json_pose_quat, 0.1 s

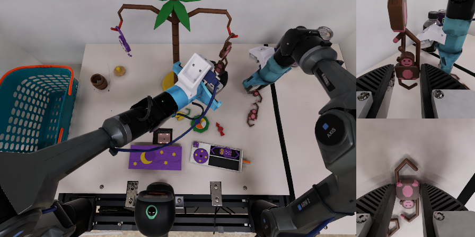R 424 -314 17, 0 0 -100, 38 -92 0, 31. L 400 -133 176, 64 -72 -28, -75 -67 0, 30. Camera 140 -27 583, 28 1 -96, 1 -100 -1
{"right": {"position": [0.424, -0.314, 0.017], "rotation": [0.001, 0.981, 0.196, 0.001], "gripper": 0.031}, "left": {"position": [0.400, -0.133, 0.176], "rotation": [0.244, 0.730, -0.328, 0.548], "gripper": 0.030}}

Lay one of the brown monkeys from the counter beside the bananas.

{"right": {"rotation": [0.000, 0.981, 0.196, 0.000], "gripper": 0.026}, "left": {"position": [0.401, -0.132, 0.174], "rotation": [0.242, 0.733, -0.328, 0.545], "gripper": 0.026}}
